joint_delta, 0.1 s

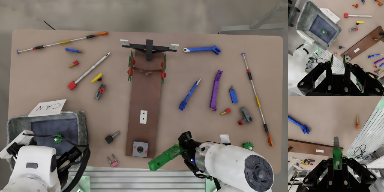R joints 37 -31 1 -155 23 130 102, 277 -123 128, -8 31 -95, -97 -25 0, 27. L joints 0 -45 -24 -135 -14 97 -57, 299 216 291, 10 3 -99, 66 -75 5, 42. Camera 455 -8 852, 2 2 -100, -1 -100 -2

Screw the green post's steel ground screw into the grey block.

R545518465496602540434473 L521512459534473480383501
